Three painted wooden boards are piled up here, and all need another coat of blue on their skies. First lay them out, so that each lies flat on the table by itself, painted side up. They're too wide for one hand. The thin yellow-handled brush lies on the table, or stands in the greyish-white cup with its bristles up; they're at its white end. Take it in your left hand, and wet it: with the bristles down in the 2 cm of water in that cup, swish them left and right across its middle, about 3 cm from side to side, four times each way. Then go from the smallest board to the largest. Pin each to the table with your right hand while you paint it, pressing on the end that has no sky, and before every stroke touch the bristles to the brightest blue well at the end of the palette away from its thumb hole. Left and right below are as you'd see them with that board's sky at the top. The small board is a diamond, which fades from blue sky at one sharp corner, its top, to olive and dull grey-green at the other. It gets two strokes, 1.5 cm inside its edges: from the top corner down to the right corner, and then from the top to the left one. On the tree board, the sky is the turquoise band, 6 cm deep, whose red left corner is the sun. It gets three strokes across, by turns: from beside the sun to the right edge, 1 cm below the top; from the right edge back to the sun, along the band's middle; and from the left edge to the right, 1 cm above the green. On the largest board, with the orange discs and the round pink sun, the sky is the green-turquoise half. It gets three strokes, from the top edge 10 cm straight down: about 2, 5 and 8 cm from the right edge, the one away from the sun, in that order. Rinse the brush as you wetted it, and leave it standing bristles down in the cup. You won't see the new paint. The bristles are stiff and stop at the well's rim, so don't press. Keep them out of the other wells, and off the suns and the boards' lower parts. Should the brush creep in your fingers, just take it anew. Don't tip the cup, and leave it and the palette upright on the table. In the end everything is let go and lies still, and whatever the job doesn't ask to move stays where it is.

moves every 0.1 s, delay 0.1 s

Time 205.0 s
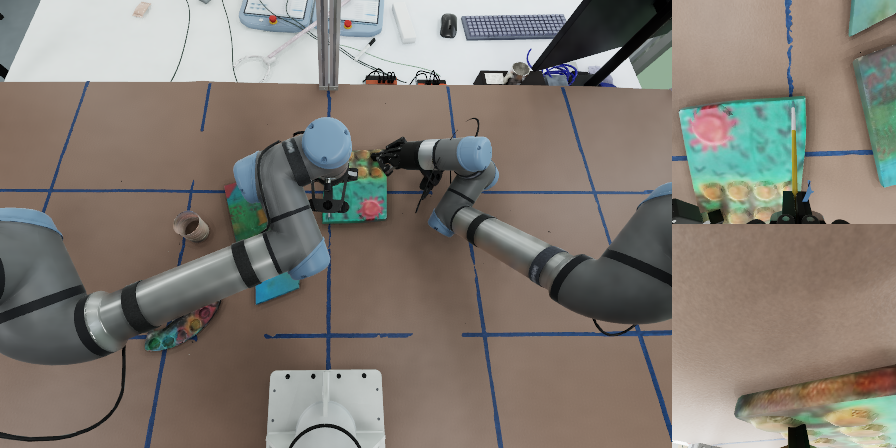C570 R535701374436567538450500414000 L503679343501595530400500504004

R499504497 L502508506
R499504497 L502506507
R499504497 L502506507
R499504497 L502504511
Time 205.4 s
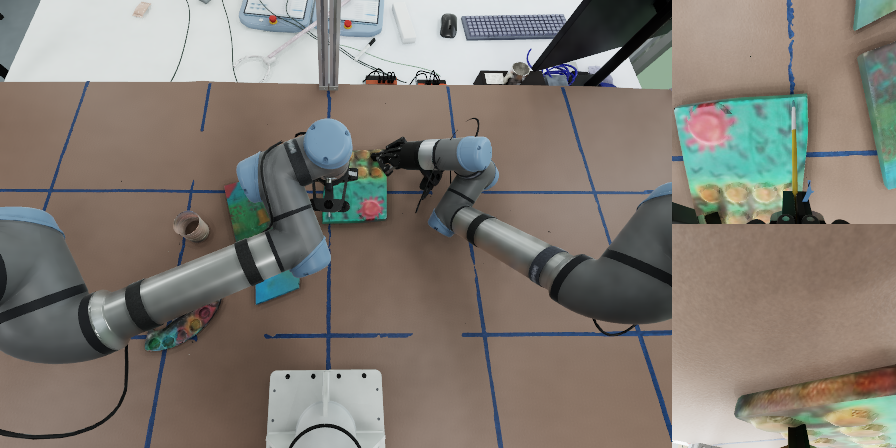C570 R535701374436567538450500414000 L504681344501595530400500503004

R499504497 L502503513
R499504497 L502502516
R499504497 L502501518
R499504497 L502500519
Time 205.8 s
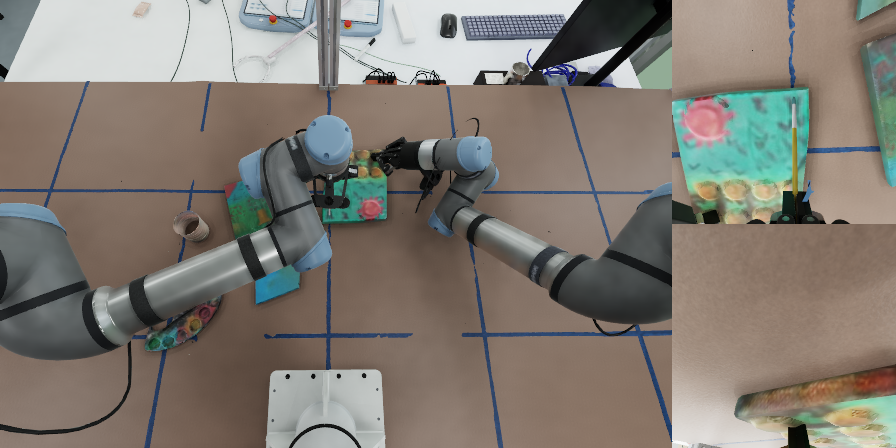C570 R535701374436567538450500414000 L504682348501595530400500503004

R499504497 L502500519
R499504497 L502499520
R499504497 L502499520
R499504497 L502499520
